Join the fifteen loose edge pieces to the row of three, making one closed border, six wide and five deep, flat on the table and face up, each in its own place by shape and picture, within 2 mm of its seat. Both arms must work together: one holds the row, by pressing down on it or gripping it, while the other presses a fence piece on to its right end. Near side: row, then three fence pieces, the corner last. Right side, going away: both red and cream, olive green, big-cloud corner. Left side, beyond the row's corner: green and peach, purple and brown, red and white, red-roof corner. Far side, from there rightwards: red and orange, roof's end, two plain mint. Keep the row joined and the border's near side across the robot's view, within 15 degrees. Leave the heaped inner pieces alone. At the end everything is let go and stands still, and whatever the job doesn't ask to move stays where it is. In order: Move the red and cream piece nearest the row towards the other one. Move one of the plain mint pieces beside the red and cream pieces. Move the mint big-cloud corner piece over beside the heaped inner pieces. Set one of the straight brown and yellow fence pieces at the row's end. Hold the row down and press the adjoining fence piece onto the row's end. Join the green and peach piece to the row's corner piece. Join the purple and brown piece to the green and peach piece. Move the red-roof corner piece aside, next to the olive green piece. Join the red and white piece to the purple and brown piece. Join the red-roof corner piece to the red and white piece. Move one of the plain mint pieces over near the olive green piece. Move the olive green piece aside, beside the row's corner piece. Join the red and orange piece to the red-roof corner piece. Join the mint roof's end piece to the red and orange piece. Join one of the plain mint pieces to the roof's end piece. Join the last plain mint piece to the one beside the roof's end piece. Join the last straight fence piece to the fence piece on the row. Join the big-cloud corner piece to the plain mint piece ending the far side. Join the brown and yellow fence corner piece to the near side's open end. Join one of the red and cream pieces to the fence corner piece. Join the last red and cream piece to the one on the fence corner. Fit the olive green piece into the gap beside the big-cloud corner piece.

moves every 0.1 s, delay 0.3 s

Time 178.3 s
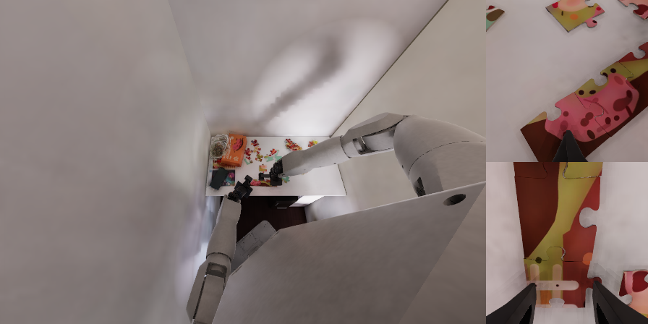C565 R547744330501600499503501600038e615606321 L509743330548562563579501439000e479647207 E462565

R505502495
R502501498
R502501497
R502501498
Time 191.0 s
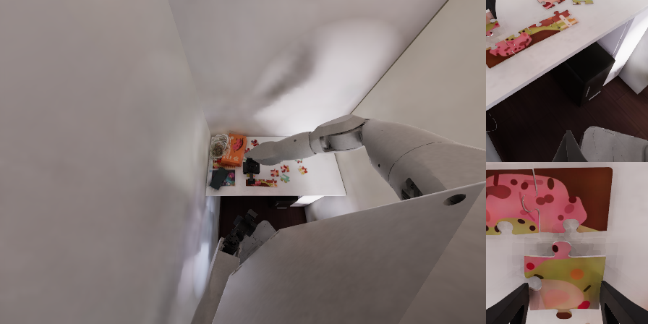C565 R511739344502600500400502503051e590614325 L511713277548562562579501438000e465641144 E462565

R500506500
R500506499
R500503499
hold
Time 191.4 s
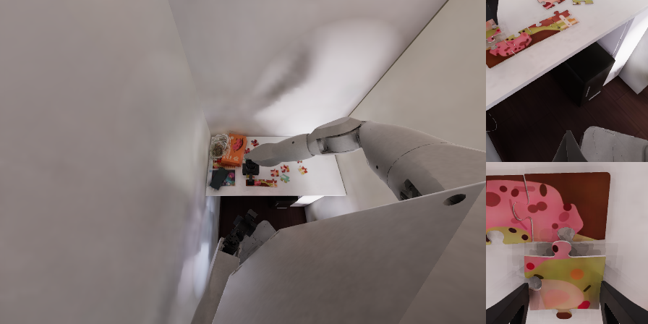C565 R510742344501600500400501504051e588615324 L511713277548562562579501438000e465641144 E462565

R499499501
R499498502
R499498502
R499498501
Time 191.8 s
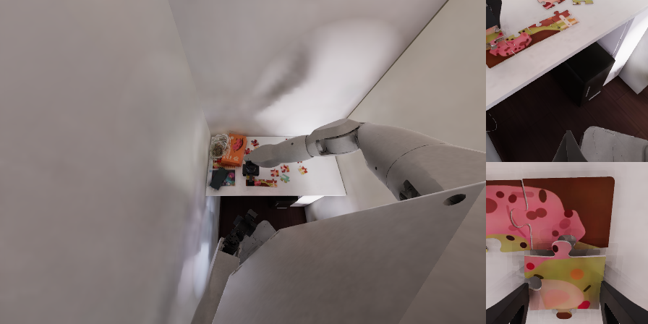C565 R511743343502600500400502504051e587616324 L511713277548562562579501438000e465641144 E462565

hold
R497500501
R495502502500498500500
R494502501500497500500
R495500499
R497499500
R499499501
hold
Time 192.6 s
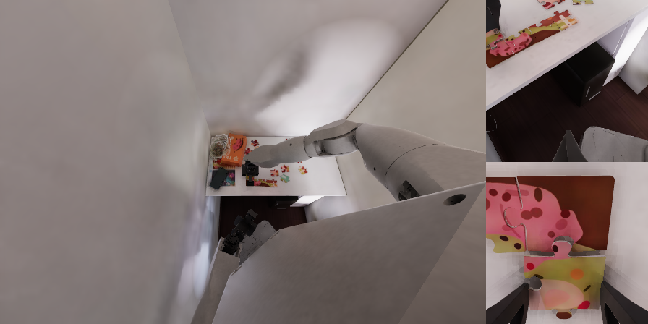C565 R509744343502600500400502502051e586616323 L511713277548562562579501438000e465641144 E462565

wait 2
R501500499
R503502497
R504503497
R503502498
R502500499
hold
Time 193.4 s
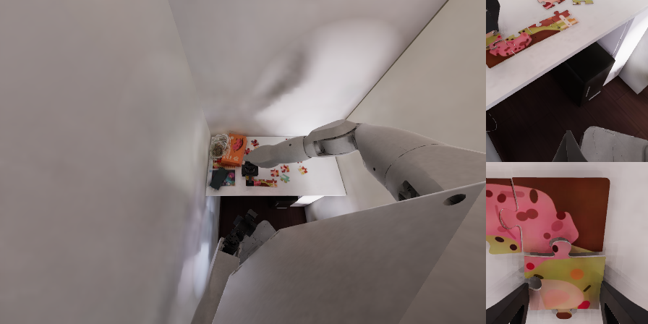C565 R509745343501600500400501501051e586617323 L511713277548562562579501438000e465641144 E462565

hold
hold
hold
R501500499
hold
hold
hold
hold
R499499501
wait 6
R499499501
hold
hold
hold
hold
R499499500500500500514
R500499500500500500506
hold
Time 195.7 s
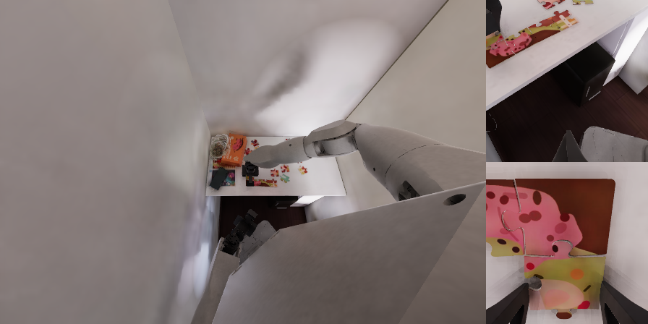C565 R510745343502600500400502502051e586617323 L511713277548562562579501438000e465641144 E462565

hold
hold
hold
R500499500500500500512
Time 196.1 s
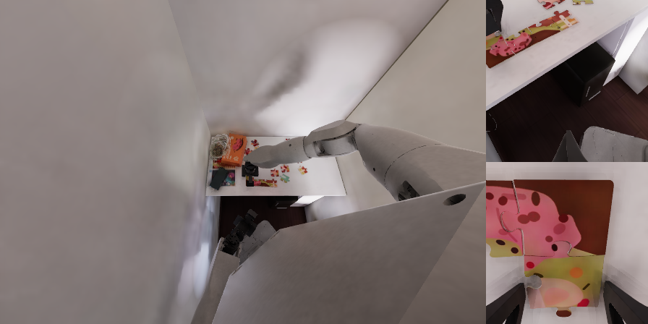C565 R510745343502600500400502501057e586617323 L511713277548562562579501438000e465641144 E462565

R500499500500500500512
R500492500500500500507
R500485500
R500485499
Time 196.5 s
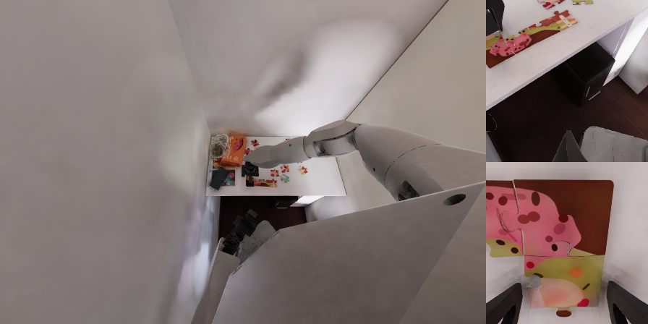C565 R510745343502600500400502501068e586616323 L511713277548562562579501438000e465641144 E462565

R501488504
R500493504
R499496502
R499498500
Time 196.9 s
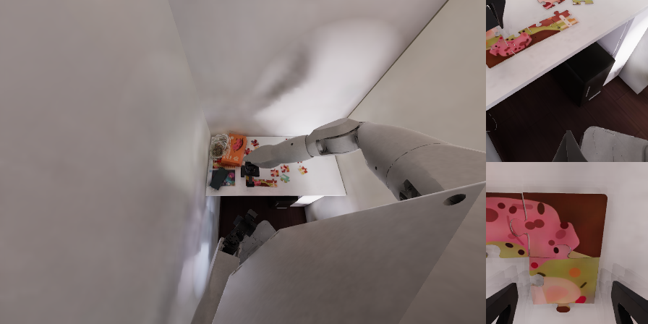C565 R510741341502600500400502500068e588615324 L511713277548562562579501438000e465641144 E462565

R499498500
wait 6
B505496500
B509493500
B513490500
B515488500
B516488500
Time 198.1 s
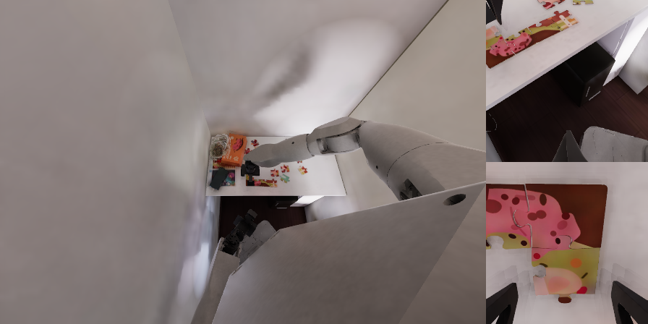C565 R510741342502600500400502501068e588615326 L511713278548562562579501438000e465641145 E462565

B516487500
B516487500
B516487500
B515487500
